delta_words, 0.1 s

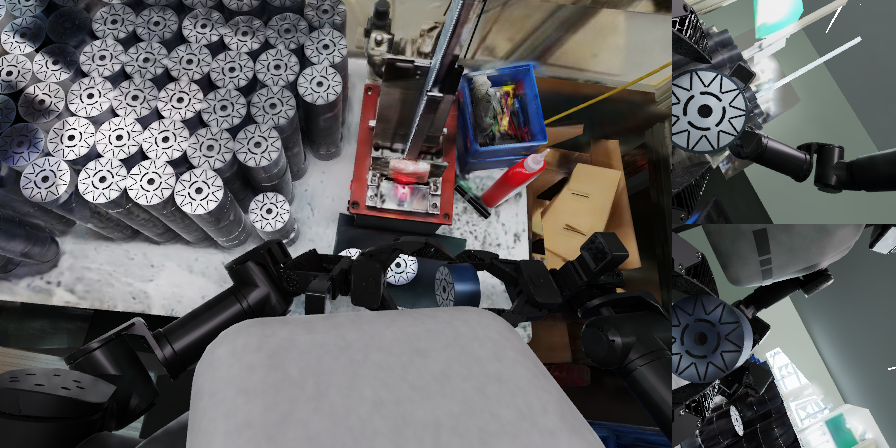R 177 637 74, -98 -22 -2, -11 40 91, 75. L 186 637 71, 96 -23 -17, -3 51 -86, 92. Camera 849, 0 96 27, 100 0 0

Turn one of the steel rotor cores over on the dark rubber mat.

R right 0 tipaway 0 close 17 L right 7 down 3 away 2 tipaway 0 close 35
